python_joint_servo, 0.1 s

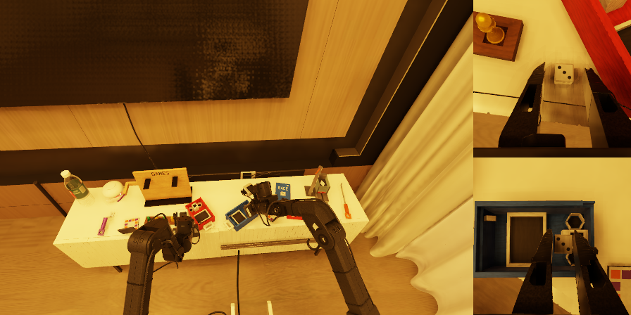R joints 32 122 -101 2 -8 -12, 513 -34 86, 56 38 -74, 56 -83 0, 15. L joints -17 115 -44 -60 23 -7, 466 246 17, 78 10 -62, 12 -99 -1, 30. Camera -51 62 965, 70 -5 -71, -6 -100 1
right.servo_j([0.560, 2.123, -1.760, 0.032, -0.133, -0.215])
right.gripper.move(0.015)
left.servo_j([-0.302, 2.003, -0.772, -1.041, 0.401, -0.115])
left.gripper.move(0.030)

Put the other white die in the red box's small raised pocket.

right.servo_j([0.630, 2.169, -1.774, 0.010, -0.177, -0.202])
right.gripper.move(0.000)
